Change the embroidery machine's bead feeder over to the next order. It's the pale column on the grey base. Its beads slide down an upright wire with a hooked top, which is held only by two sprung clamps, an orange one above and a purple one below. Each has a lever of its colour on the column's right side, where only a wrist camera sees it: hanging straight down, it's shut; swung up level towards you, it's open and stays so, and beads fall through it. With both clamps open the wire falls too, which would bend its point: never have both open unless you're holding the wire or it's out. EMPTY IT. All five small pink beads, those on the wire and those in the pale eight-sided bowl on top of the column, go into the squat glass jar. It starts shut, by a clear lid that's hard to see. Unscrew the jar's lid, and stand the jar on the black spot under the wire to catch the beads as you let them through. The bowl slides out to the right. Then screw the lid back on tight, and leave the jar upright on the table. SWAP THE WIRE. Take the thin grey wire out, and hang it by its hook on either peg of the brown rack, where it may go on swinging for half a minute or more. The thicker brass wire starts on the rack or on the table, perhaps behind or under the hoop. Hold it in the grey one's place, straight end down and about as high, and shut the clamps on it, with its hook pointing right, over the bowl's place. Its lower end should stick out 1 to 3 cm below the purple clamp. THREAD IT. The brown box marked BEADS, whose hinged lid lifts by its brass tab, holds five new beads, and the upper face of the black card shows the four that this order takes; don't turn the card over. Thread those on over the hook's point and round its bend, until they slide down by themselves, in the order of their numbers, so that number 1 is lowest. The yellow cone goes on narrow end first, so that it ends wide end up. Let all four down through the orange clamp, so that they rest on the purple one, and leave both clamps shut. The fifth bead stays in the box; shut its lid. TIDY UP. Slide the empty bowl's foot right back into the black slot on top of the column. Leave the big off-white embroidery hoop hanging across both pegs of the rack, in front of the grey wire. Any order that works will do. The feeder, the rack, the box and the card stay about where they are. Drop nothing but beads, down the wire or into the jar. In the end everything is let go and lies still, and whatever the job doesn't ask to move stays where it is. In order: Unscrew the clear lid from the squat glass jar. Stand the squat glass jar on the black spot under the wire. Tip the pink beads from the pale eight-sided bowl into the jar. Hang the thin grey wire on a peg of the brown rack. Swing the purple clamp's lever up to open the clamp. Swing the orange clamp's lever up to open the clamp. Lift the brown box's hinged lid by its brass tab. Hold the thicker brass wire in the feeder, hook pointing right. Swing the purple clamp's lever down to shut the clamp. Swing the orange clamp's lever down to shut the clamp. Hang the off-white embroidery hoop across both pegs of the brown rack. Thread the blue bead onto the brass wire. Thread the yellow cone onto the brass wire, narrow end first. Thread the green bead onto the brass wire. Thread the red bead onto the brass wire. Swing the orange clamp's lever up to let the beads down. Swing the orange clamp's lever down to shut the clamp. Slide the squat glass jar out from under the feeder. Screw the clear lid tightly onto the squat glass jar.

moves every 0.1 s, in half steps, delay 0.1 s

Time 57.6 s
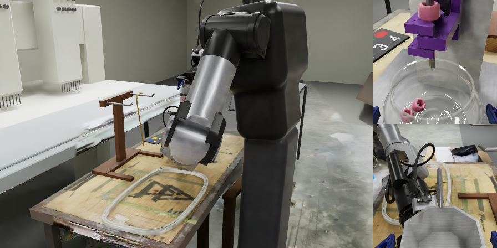C518 R501566564467522408406500534079e583518623 L497618556503521598600500497091e502568430

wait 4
R505500511 L500498489
R507500521 L499494478
R508500527 L497492473
R508498527 L495488474
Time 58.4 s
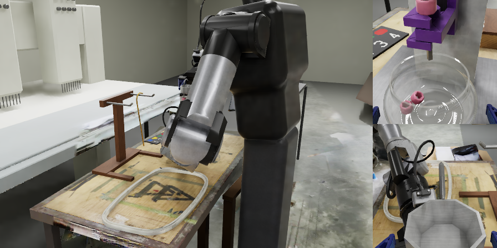C518 R502567567467522408406500533079e584518623 L497618553503521598600500497091e503567427

R509498529 L497490473
R507500530 L497488473
R506500528 L496490471
R504500518 L495492483
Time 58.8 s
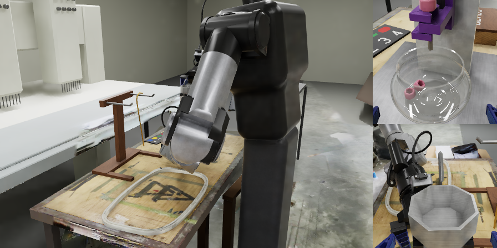C518 R504567572467522408406500533079e584518623 L497617547503521598600500497091e503564423

R500510511 L496490491498500501500
R500520511500502500500 L497482493496500502500
R500528511502504499500 L500482489496500500500
R503530512 L502482490496502500500
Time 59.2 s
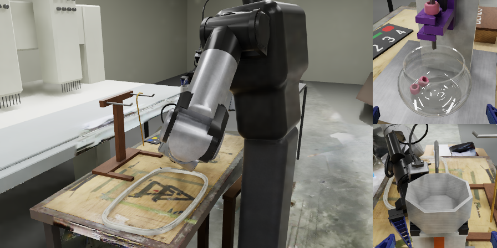C518 R504569575466522408406500535079e584519623 L496614545503523597600501497091e502561420

R500528511502504499500 L501484488494502501500
R500528511 L499480492495502502500
R501520506 L500486496
R500520504501502497500 L501484502496502500500
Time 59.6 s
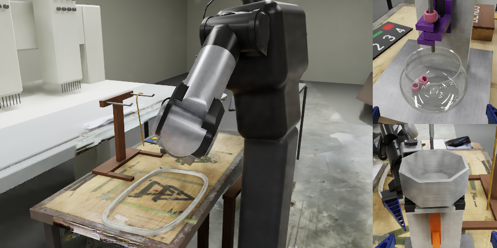C518 R505574577464523410407500537079e584521623 L496612543503527596600502496091e498557417

R498524505 L500482504491502500500
R498530505502504499500 L501476506492504501500
R500532504 L502476505493504503500
R501532506502504499500 L501476506493502503500
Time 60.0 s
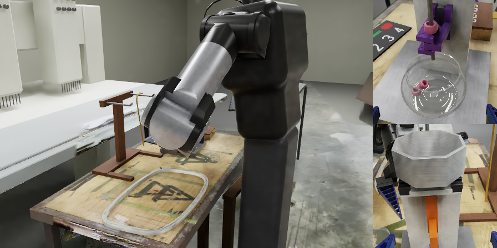C518 R504579579463524411408500539079e584523622 L496609543504533594600502495091e493554417

R498530505 L503476507492502501500
R499530507502504499500 L502476505492504501500
R500524504 L502480505494504501500
R500526504501504497500 L501480506492502501500
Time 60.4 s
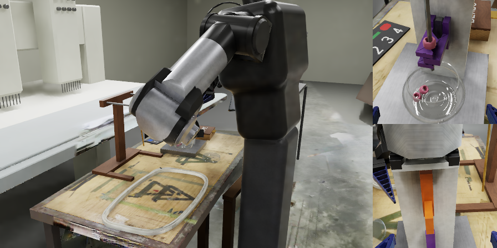C518 R504585580460525412409500541079e583526622 L496605544506539592600503493091e486549419

R498528505 L501480506490502502500
R498532505502504499500 L501476506492504501500
R498530505 L502476505492504501500
R501530506502504499500 L502476505491504504500
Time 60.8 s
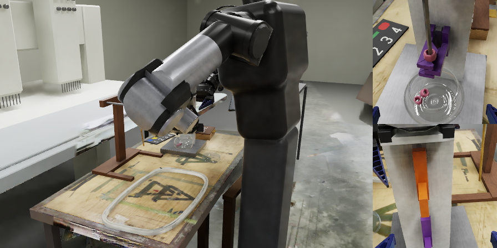C518 R504590581458526413410500543079e582529621 L496601544506545589600503491091e480545421

R501530506503504497500 L502476505493504503500
R499532507 L501478506492502501500
R497524503502502499500 L500482504492502501500
R499524503 L501478506493504503500
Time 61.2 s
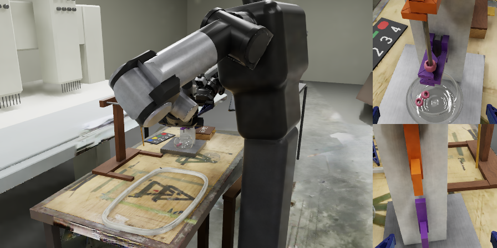C518 R503596582457528414411501545079e581532620 L496597545507551586599504489091e474540425

R500528504502504499500 L500478504490504502500
R500532504 L501474506490504502500
R499532507502504499500 L501474506491504504500
R498530505502504499500 L501474506491502504500
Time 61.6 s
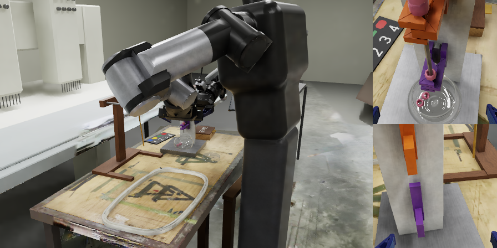C518 R503601583455529416412500547079e580535619 L496594546508557581599504487091e468535430

R501532506 L501474506490502502500
R500528504501504497500 L501476508492504501500
R500520504 L500474509491504504500
R499514503 L501472506488504503500
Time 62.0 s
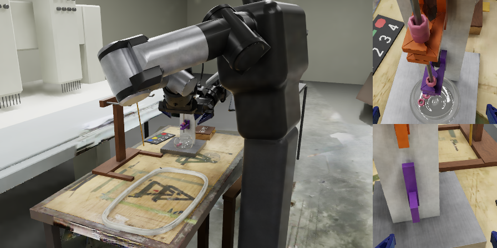C518 R503606585453531417413500550079e579538617 L496589547509564576599504485091e464530435

R498514501 L502466510489504505500
R500514500502502499500 L499464512489504505500
R501514502 L500464511488504503500
R501510502 L495474509493504503500
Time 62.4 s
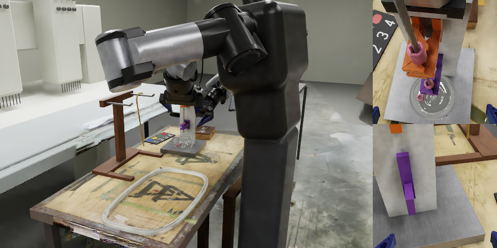C518 R503609585452531418414501551079e578539617 L497584547510571569598504482091e460524443

R500506500 L496474511494504505500
L497472508488502503500
L497464512489504505500
L494466511489504505500
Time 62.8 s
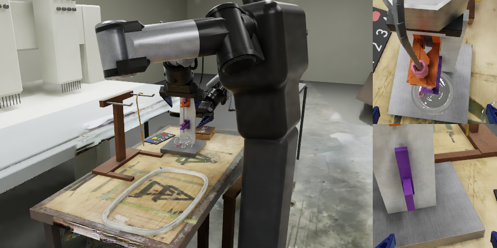C518 R503610586452532418414501551079e578540616 L497580548510577563598504479091e458519450

L496466511488502503500
L496474511493502503500
L498474510493502503500
L499474507488502503500
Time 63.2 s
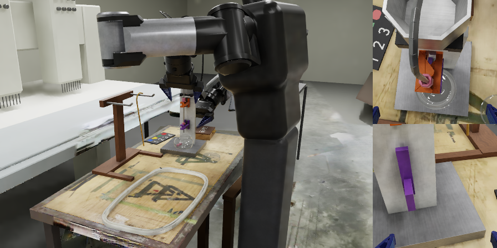C518 R503610585452532418414501551079e578540616 L497575549510582556597504477091e456513457

L497466512489504505500
L496466511488504503500
L498466510488502503500
L498474510493500503500
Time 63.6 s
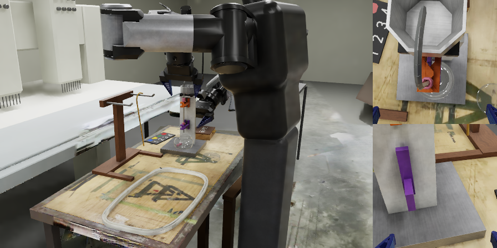C518 R503610585452532418414501551079e578540616 L497569550510588547596504474091e456508464

L498476510493502503500
Re493492503 L499472507488504503500
Re493492503 L498466510488504503500
L498468510488502503500
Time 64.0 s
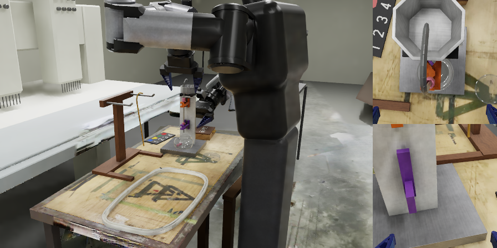C518 R503610585452531418414501550079e577540617 L497565551509591540596503471091e457504471

R500500504 L500472509490502502500
R498498505 L500474509492502501500
L499476507492502501500
L499478507493502503500
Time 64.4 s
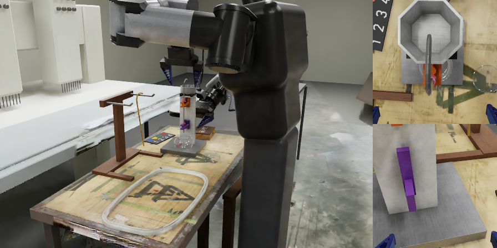C518 R503610585452532418414501550079e577539617 L497560552508594532595502469091e459500477

L501480506495502502500
L501482506494502501500
L500482504494500501500
L500482504496500502500
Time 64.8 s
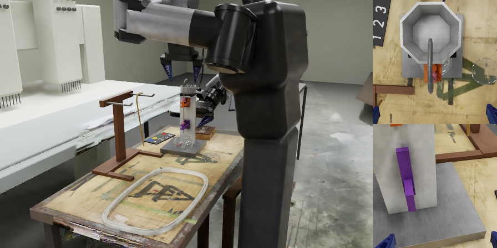C518 R503610585452532418414500551079e577539617 L497557553507596527595502468091e461498481

L500484504496502502500
L502486504
L502488504496500502500
L502488504496500500500
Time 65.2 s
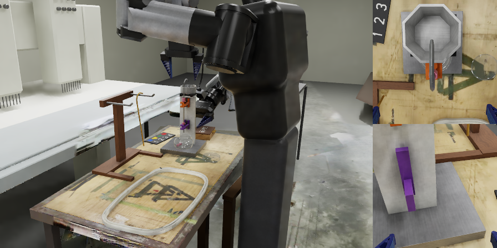C518 R503610585452532418414501551079e577539617 L497554553507597524595502467091e462496484

L500488504496502500500
L499490503e509476505
L502490504498500501500e509474505
L497490503496500502500
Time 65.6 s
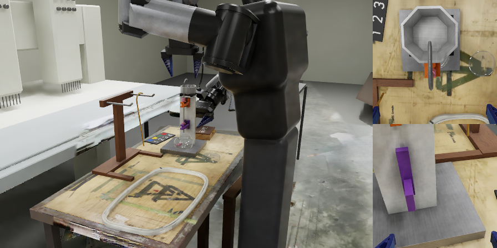C518 R503610585452532418414501551079e577539617 L497553554507598521594501466091e463494486

L501490502495500502500
L501488502495500502500
L501488502
L499492503498500501500
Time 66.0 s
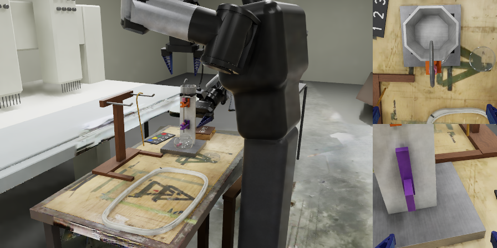C518 R503610585452532418414501551079e577539617 L497551554505598518594501466091e465491488

L501496502e506482499
Le505482498
hold
hold
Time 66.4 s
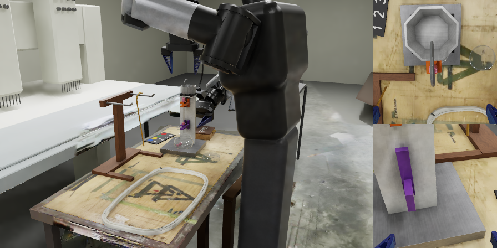C518 R503610585452532418414501551079e577539617 L497550554505598517594501466091e466489488

hold
R500500500500500500494 L501506502500500500460
R500500500500500500494 L501516502500500500460
R500500500500500500488 L501520502500500500460
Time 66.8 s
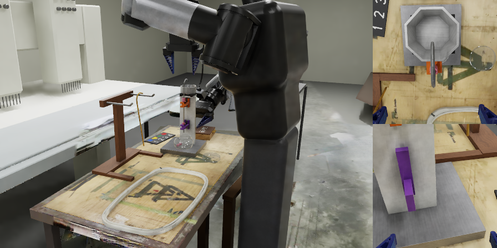C518 R503610585452532418414501551076e577539617 L497551555505598517594501466069e466489488

R500500500500500500488 L503516501499500498461
R500500500500500500488 L503514501499500498473
R500500500500500500488 L501516502500500500488
R500500500500500500488 L501516502
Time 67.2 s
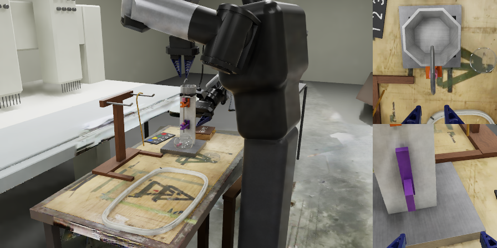C518 R503610585452532418414501551060e577539617 L497554555506598517594500466021e466491489

R500500500500500500488 L503514501
R500500500500500500488 L503512501
R500500500500500500488 L503512501
R500500500500500500488 L503510501
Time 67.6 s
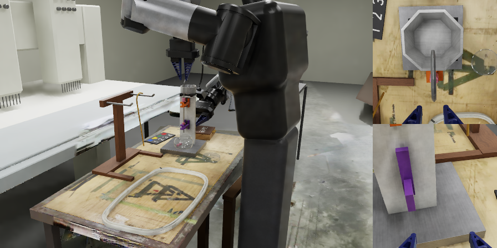C518 R503610585452532418414501551043e577539617 L497556555505598517594501466020e465492489

R500500500500500500488 L503510501
R500500500500500500488 L503510501
R500500500500500500488 L502512499
R500500500500500500488 L502512499
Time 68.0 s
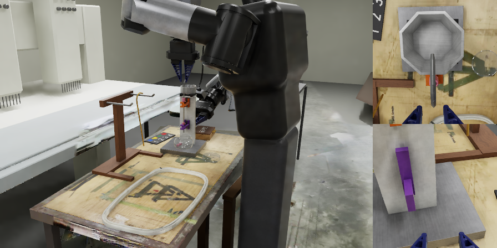C518 R503610585452532418414501551026e577539617 L497558556505598517594501466020e465493489

R500500500500500500488 L503512501
R500500500500500500490 L503510501
R500500500500500500492 L503510501
R500500500500500500494 L501512502
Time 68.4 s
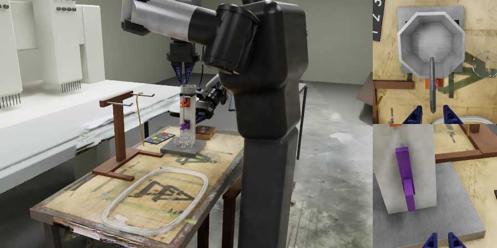C518 R503610585452532418414501551009e577539617 L497560556505598517594501466020e465493490

R500500500500500500495 L502508499
L502504499
hold
hold
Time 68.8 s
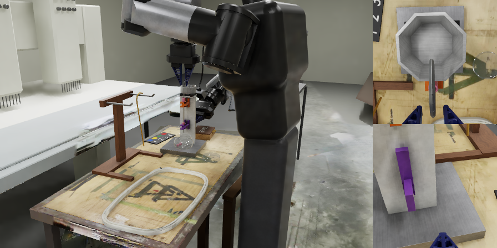C518 R503610585452532418414501551000e577539617 L497561556505598517594501466020e465494490

hold
L500502500500500500480
L500502500500500500480
L500500500500500500492
hold
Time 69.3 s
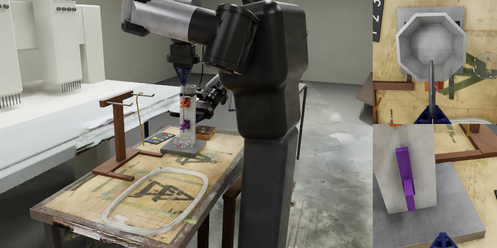C518 R503610585452532418414501551000e577539617 L497561556505598517594501466003e465494490

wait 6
R486508473
R473518449
R483512453
R492504453
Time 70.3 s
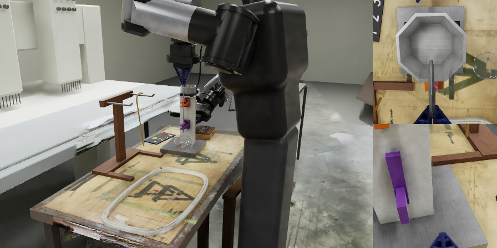C518 R499612580451532419414500551000e577540616 L497561556505598517594501466003e465494490

R491502445
R509500450
R527502473
R534504487
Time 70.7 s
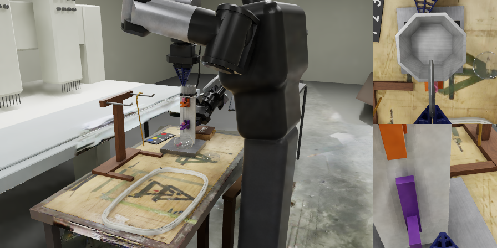C518 R499612572451532419414500551000e579539617 L497561556505598517594501466003e465494490

R534502483
R540496476
R544490472
R543476470
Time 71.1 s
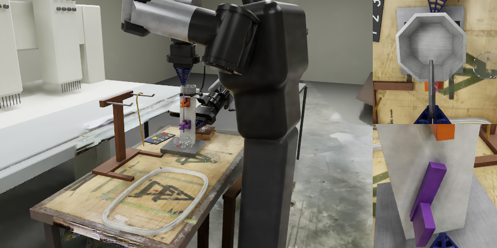C518 R505613572450533420415500552000e584537618 L497561556505598517594501466003e465494490

R541466469
R531460471495496502500
R524458474495496502500
R517480499
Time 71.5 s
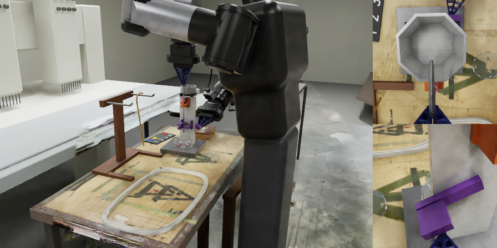C518 R512607569451533419414500552000e590532619 L497561556505598517594501466003e465494490

R513504525
R490490542
R469462542
R444434536
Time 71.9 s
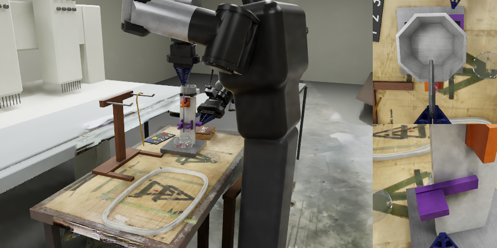C518 R512604574452531418414501551000e590530620 L497561556505598517594501466003e465494490

R432424530
R440438503
R454460481
R482482464
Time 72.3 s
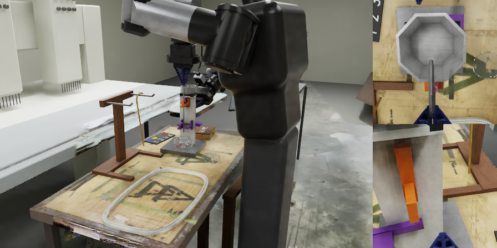C518 R500591578451531418414501551000e586525622 L497561556505598517594501466003e465494490

R499494459
R519502470
R529504481
R531502486
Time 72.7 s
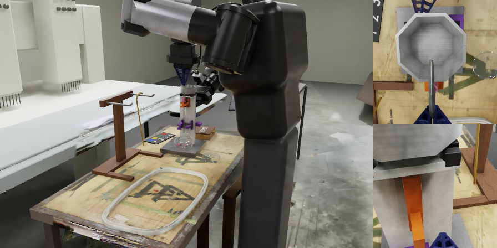C518 R500590572451531419414500552000e587523622 L497561556505598517594501466003e465494490

R532500479
R540492476
R542486472
R542474471
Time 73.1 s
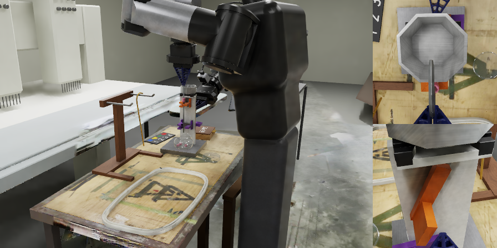C518 R505590572450533420415499552000e591520622 L497561556505598517594501466003e465494490

R537466470
R528462474
R521460478
R513480494
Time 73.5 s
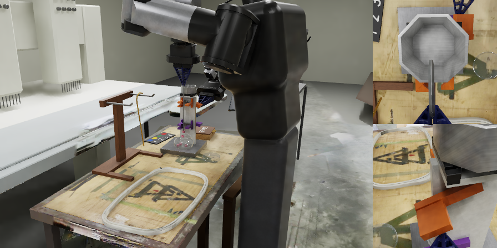C518 R512584569451532419414500552000e596515622 L497561556505598517594501466003e465494490

R508500508
R506510513
R506508513
R505504511
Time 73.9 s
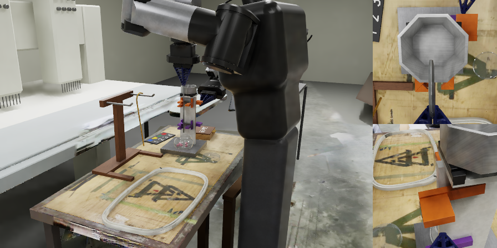C518 R513584570452531418414500551000e597514622 L497561556505598517594501466003e465494490

R505502511
R507500510
R507502510
R506502513
